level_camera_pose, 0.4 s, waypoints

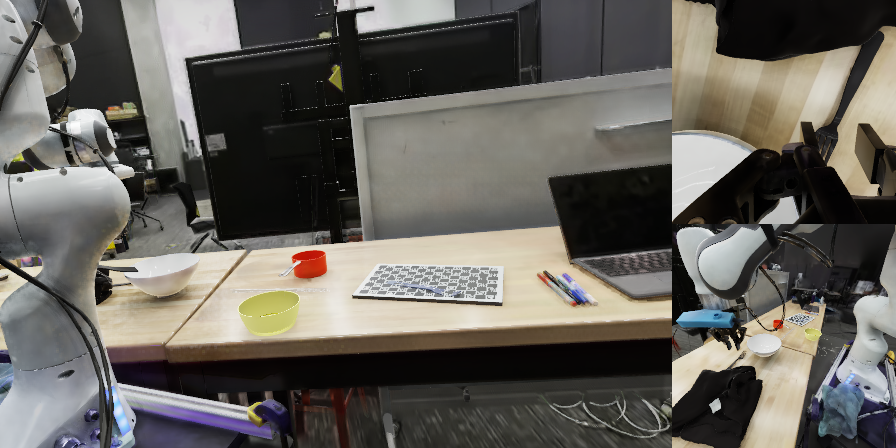R -589 262 1105, 7 100 -7, -25 9 96, 32. Camera 375, -3 23 97, 99 11 0
R353566526507600493475509596032

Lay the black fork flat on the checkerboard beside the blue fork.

R350565526500600500494500600032
